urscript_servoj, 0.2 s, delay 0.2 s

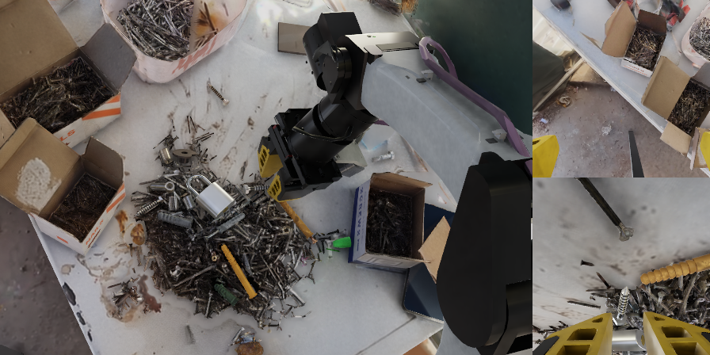R joints 29 121 86 -62 -20 82, 289 -84 36, -27 25 -93, -80 -59 7, 20. L joints 13 76 99 -83 6 10, 275 356 328, 51 2 -86, 2 -100 -1, 94. Camera -3 -7 718, 39 -9 -92, 27 -94 21
servoj([0.5042, 2.1150, 1.5018, -1.0872, -0.3575, 1.4274]) # right
rq_move(201) # right
servoj([0.2228, 1.3253, 1.7265, -1.4410, 0.0993, 0.1797]) # left
rq_move(0) # left

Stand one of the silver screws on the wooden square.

servoj([0.5052, 2.1375, 1.4651, -1.0237, -0.3599, 1.4182]) # right
rq_move(204) # right
